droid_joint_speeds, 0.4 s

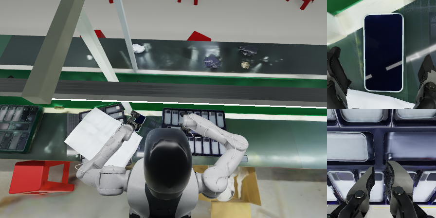R joints -13 -45 -2 -101 0 57 66, 368 -180 86, 0 0 -100, 1 -100 0, 14. L joints 79 -44 -60 -109 53 10 -44, 432 229 74, 61 -21 -76, -41 -91 -8, 100. Camera 54 9 1323, 37 0 -93, 3 -100 1

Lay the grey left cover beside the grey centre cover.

[-0.59, -0.18, 0.75, 0.07, -1.05, 0.00, 0.78, 0.88, 0.00, 0.00, 0.00, 0.00, 0.00, 0.00, 0.00, 0.17]
